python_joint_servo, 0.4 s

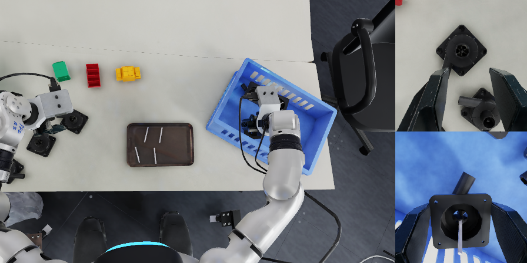R joints -92 -64 100 51 89 60 27, 323 -314 53, 20 3 -98, 3 -100 -2, 53. L joints -72 58 -54 30 -16 25 -71, 340 175 66, 9 -40 -91, -96 -27 3, 39. Camera 141 3 860, 20 -19 -96, -6 -98 18
right.servo_j([-1.605, -1.119, 1.753, 0.887, 1.559, 1.048, 0.475])
right.gripper.move(0.053)
left.servo_j([-1.255, 1.009, -0.950, 0.531, -0.281, 0.432, -1.245])
left.gripper.move(0.039)

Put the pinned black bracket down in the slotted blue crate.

right.servo_j([-1.585, -1.121, 1.753, 0.885, 1.567, 1.037, 0.441])
right.gripper.move(0.012)
left.servo_j([-1.257, 1.003, -0.931, 0.537, -0.269, 0.442, -1.242])
left.gripper.move(0.040)
